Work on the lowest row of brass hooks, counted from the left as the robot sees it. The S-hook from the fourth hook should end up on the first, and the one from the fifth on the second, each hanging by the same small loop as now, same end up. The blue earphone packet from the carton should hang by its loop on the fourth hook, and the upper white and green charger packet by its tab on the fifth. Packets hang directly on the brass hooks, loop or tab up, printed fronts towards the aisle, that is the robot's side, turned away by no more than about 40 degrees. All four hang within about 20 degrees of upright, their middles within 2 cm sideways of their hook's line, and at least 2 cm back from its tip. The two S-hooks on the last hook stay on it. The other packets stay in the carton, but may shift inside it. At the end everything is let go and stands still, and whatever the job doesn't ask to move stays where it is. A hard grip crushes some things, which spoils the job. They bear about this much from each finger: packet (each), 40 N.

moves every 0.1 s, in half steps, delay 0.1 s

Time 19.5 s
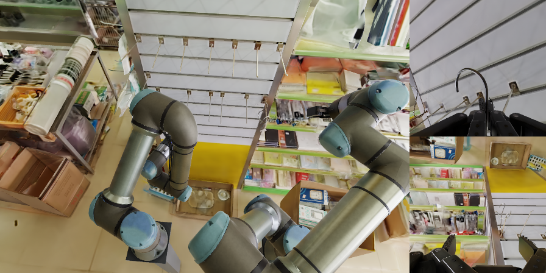C557 R606664379505586550400500509088 L484741429549511586421463549004

L503508566
L502510552502500498496
L500514530
L501520514
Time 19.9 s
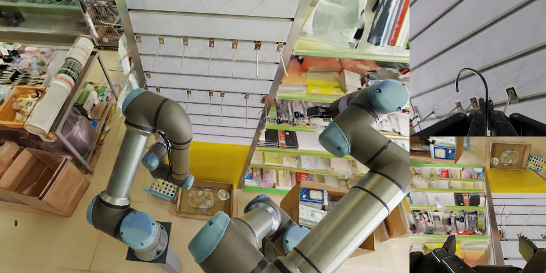C557 R606664379505586550400500509088 L485743441549509587421464549004

L500514502
L498506500
hold
hold
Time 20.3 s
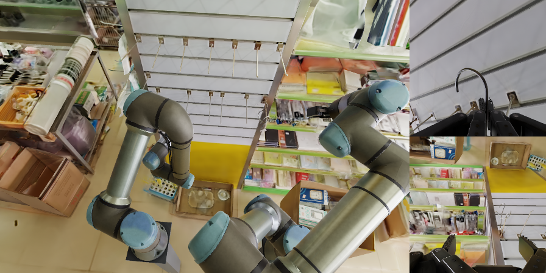C557 R606664379505586550400500509088 L485745442549509587421464549004

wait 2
L500502500500500500532
L500502500500500500532
L495502488500500502531
L488500479498500502519
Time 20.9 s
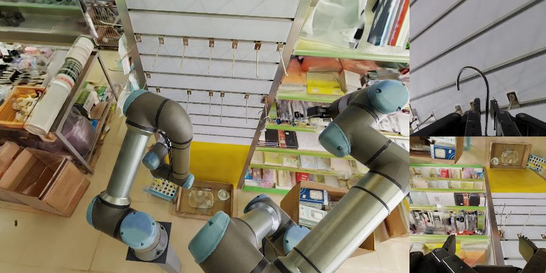C557 R606664379505586550400500509088 L484745441549509587421464549022

L472498448496500502540
L458496427496500502540
L448492410496500502540
L449496412494500502538
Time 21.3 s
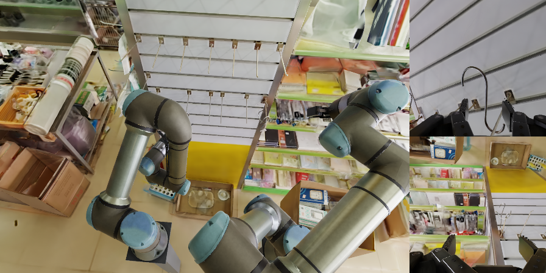C557 R606664379505586550400500509088 L479745432549511586421464550055

L462498433494500502526
L474500456496500502514
L490500481
L495500492
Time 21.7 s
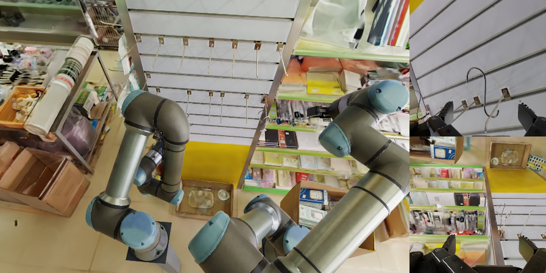C557 R606664379505586550400500509088 L473744420549514586422464551087

hold
hold
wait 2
R504510500500498498460
R510520499498496498460
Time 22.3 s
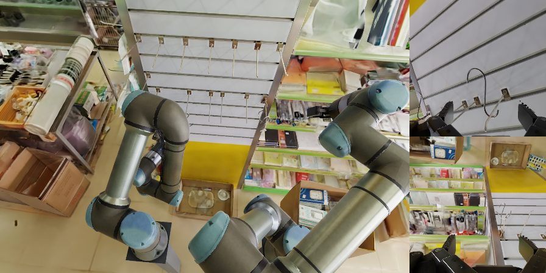C557 R606664379505586550400500509087 L472744420549515586422464551087

R524550496496490494460
R534570495491484493468
R550604494489478489483
R558620493487474487493
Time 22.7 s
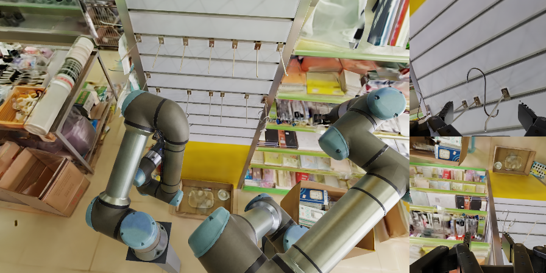C557 R611674378504588548400504501043 L472744420549514586422464551087

R565636491487472485500
R563638491487470483500
R565638491487470483500
R565640491487470485500
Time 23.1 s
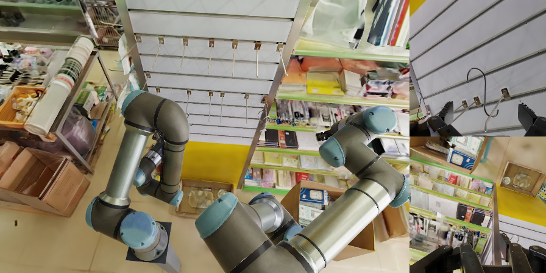C557 R622698377505591541402513483039 L472744420549514586422464551087

R565638491485470485500
R565640491485470485500
R565638491485470483500
R565640491487472485500
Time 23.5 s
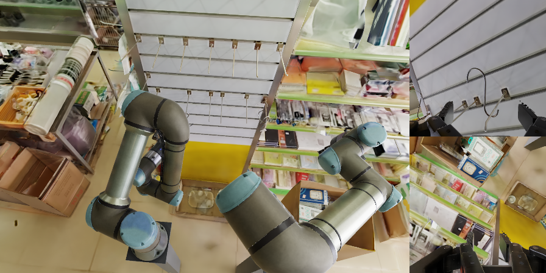C557 R634723375507594534409520463039 L472744420549514586422464551087

R563640491487472485500
R565640491487470485500
R565640489485470485500
R565638489485470485500
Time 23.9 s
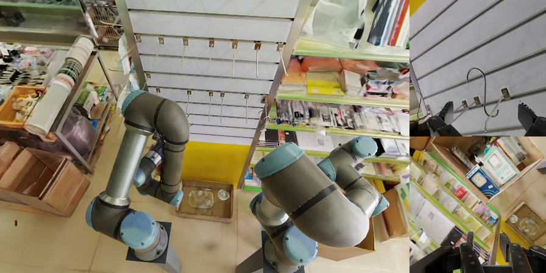C557 R646748374511595528420525445039 L472744420549514586422464551087

R563640489485472485500
R563638491487470483500
R563640491487470483500
R565640491487470485500
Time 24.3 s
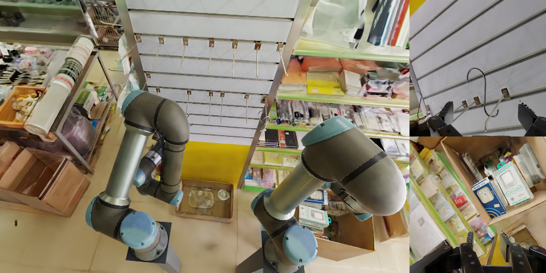C557 R658773372517596521435527429039 L472744420549514586422464551087

R565640491485470485500
R567638490485470485500
R565638491485470483500
R567638490487472485500
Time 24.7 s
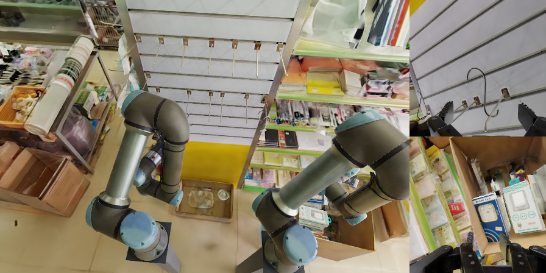C557 R670799371522596516453525416039 L472744420549514586422464551087

R563636491487472485500
R563634491487472485500
R553616492487474487500
R548598492489478489500
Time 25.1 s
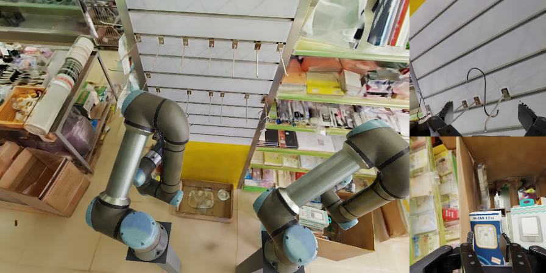C557 R682823369529595513471522407039 L472744420549514586422464551087

R532564495493486493500
R522544496496492494500
R508518497
R504508498
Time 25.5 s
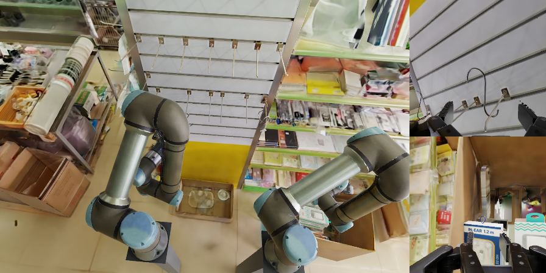C557 R687835369533594512480519404039 L472744420549514586422464551087

hold
hold
R506508500502500500488
R514516499502500500488
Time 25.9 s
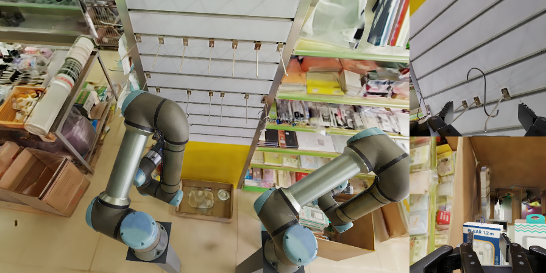C557 R688835369533594511481519404039 L472744420549514586422464551087

R532536501502498500489
R544550502502498500500
R545564504
R535566505502500500500
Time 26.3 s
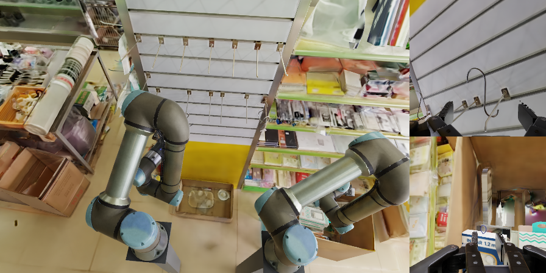C557 R694842369533594513481520404028 L472744420549514586422464551087

R523564508
R519560508
R513546507
R508536505
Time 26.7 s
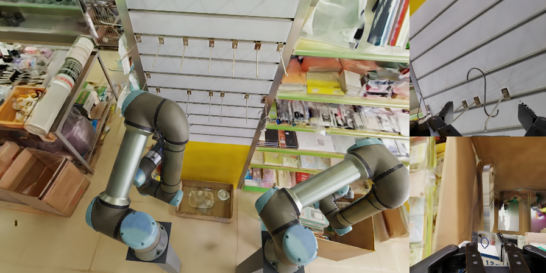C557 R698853370533593514481521404028 L472744420549514586422464551087

R502518504500500500472
R502510504500500500472
R500502502500500500473
R500502500500500500484
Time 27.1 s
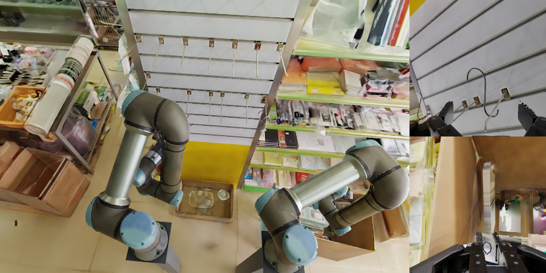C557 R699856371533593514481521404016 L472744420549514586422464551087

R498502500500500500484
R498502500500500500484
R500490498
R502478496
R505446492
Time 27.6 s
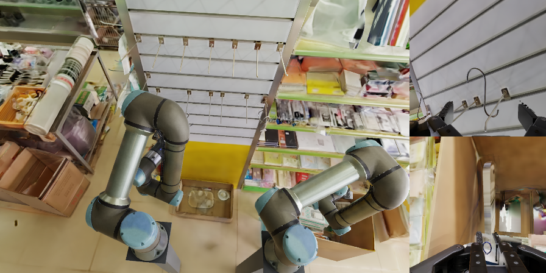C557 R699856370533593514481521404016 L472744420549514586422464551087

R511422489
R513386483
R514368481
R508352481502498498490
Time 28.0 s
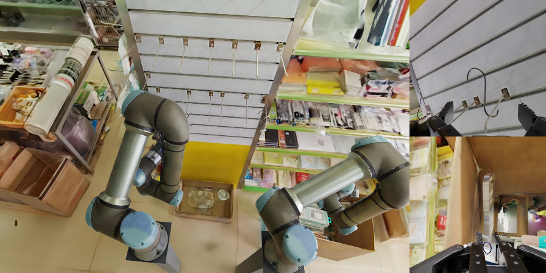C557 R700841368533593513481520404016 L472744420549514586422464551087

R501352486
R470364498503490494490
R449378510505486490490
R410404529509478483490
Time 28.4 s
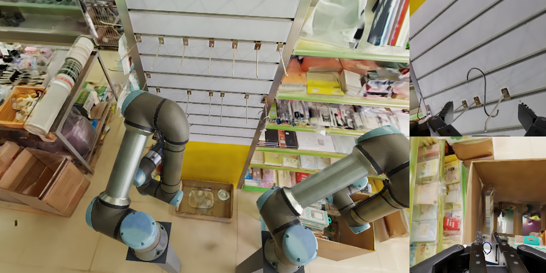C557 R698816366535592516485522404016 L472744420549514586422464551087

R393414541510476481490
R372426549510472481490
R371428547510472479490
R370432549510472479490
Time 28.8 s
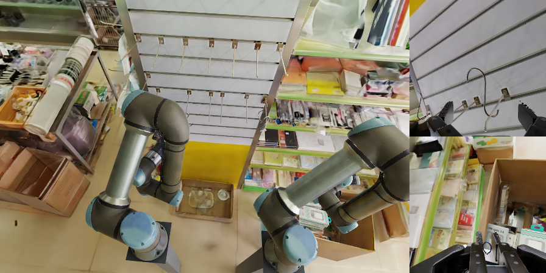C557 R678800373542587527503528404016 L472744420549514586422464551087

R372432549510472479490
R370432549508472481490
R369430547510472479490
R369432547510472479490
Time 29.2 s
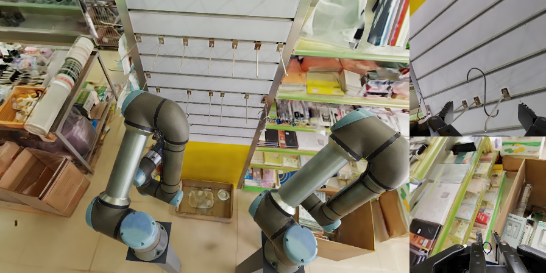C557 R654788381546579540524532408016 L472744420549514586422464551087

R369432547510472479490
R367434547508472481490
R369430547510474479490
R369432547510474479490
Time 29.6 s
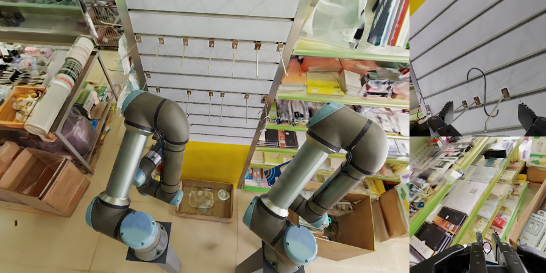C557 R630776390548570553543533416016 L472744420549514586422464551087

R369432547512472479490
R367432545510470479490
R365432543512470479490
R365434543512470479490
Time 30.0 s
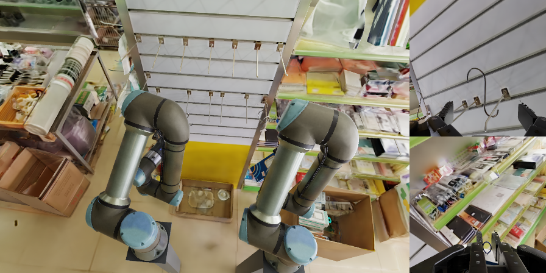C557 R606764398546560566562532428016 L472744420549514586422464551087

R365436541512470479490
R365436539512468477490
R362438535512468475490
R360442534512468475490
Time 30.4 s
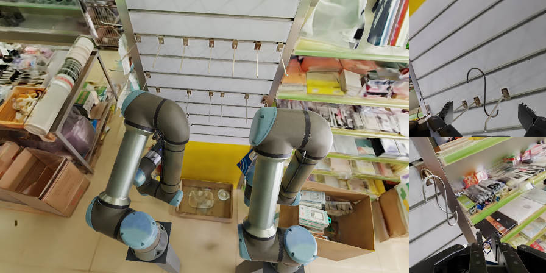C557 R581753405539549578579526444016 L472744420549514586422464551087

R360440532512466475490
R360442530512466475490
R360442528514466475490
R362446525514466477490
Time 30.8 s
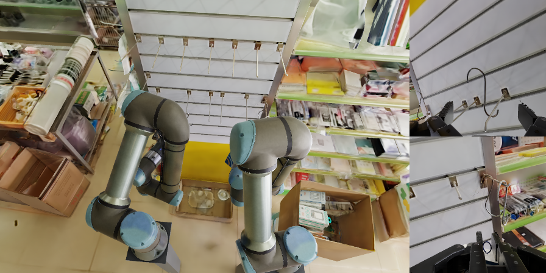C557 R556743411528537588592516464016 L472744420549514586422464551087

R364446525512466477490
R383456522510470479490
R399460520508476481490
R437474511507484487490
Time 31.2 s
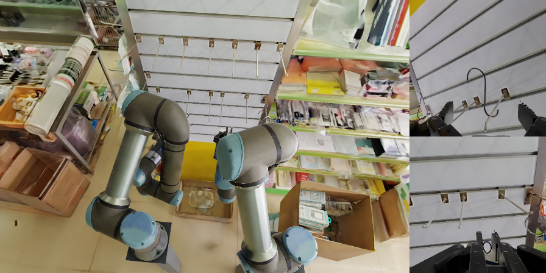C557 R533734415514527595599504484016 L472744420549514586422464551087

R454482508503490492490
R482490503502496498490
R490494503
R500496500
